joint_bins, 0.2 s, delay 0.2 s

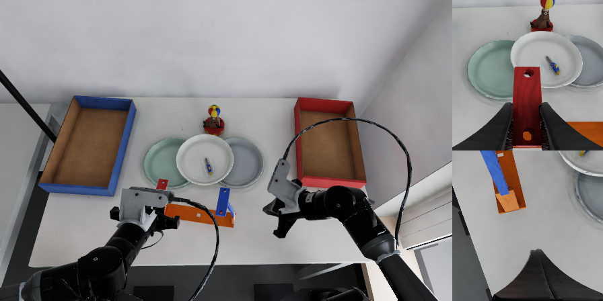R joints 16 70 -49 32 59 -60, 209 -127 166, 13 51 -85, 91 -40 -10, 0. L joints -73 53 -39 58 56 -89, 215 138 211, 78 -18 -61, -16 -98 8, 24. Camera -3 1 850, 48 -3 -87, 1 -100 3

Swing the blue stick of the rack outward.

128 128 128 128 128 128 0 125 129 133 131 128 121 0
